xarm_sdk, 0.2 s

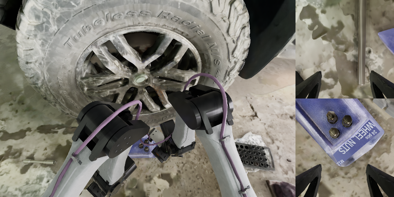R 306 -71 100, 24 29 -93, 76 -65 -1, 62. L 165 178 129, 23 38 -90, 79 -61 -6, 66. Camera 45 -3 872, 59 -1 -81, -1 -100 1
right.set_servo_cartesian([305.7, -70.5, 100.3, -179.4, -22.2, 49.0])
right.set_gripper_position(591)
left.set_servo_cartesian([165.4, 178.3, 129.3, -176.4, -25.9, 51.1])
left.set_gripper_position(630)

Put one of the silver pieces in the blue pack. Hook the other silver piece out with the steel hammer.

right.set_servo_cartesian([316.8, -93.5, 108.7, -180.1, -24.6, 50.5])
left.set_servo_cartesian([164.6, 158.9, 126.6, -177.2, -25.9, 54.6])
left.set_gripper_position(629)
